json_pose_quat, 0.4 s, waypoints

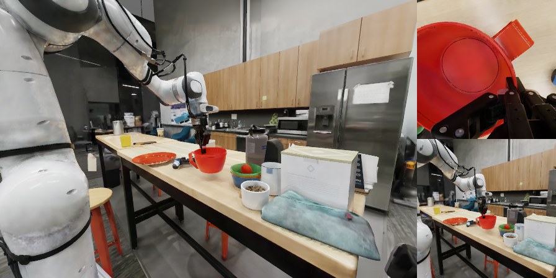R 504 -38 106, -3 -10 -99, 50 86 -10, 5. Camera -87 -420 269, 85 51 -15, 51 -86 -4
{"arm": {"position": [0.504, -0.038, 0.106], "rotation": [0.003, -0.261, -0.964, 0.053], "gripper": 0.005}}

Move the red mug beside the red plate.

{"arm": {"position": [0.531, 0.037, 0.197], "rotation": [0.004, -0.053, -0.997, 0.059], "gripper": 0.000}}
